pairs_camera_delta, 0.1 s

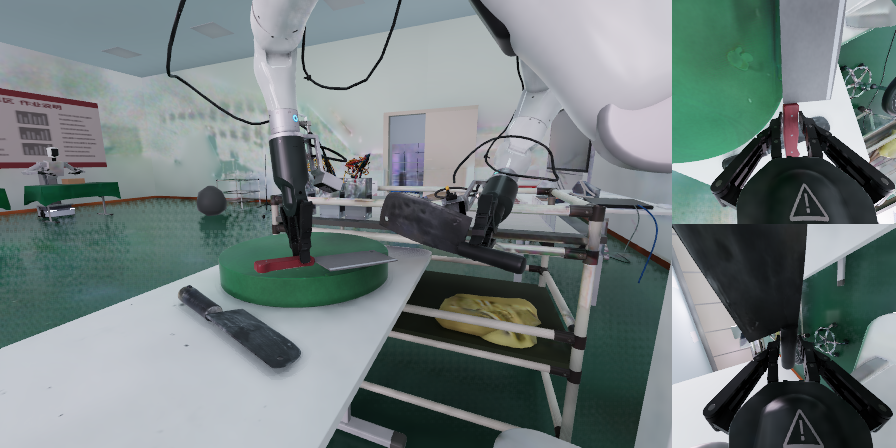R 267 48 592, -53 55 -65, 29 83 47, 31. L -71 67 644, 12 99 3, 51 -4 -86, 29. Camera 306, -2 -98 -19

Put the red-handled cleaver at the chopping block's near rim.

R: position x=+0 y=+0 z=+0 grip=-31 | L: position x=+17 y=-5 z=+19 rotation rx=+0.5 ry=-4.0 rz=-0.8 grip=-29
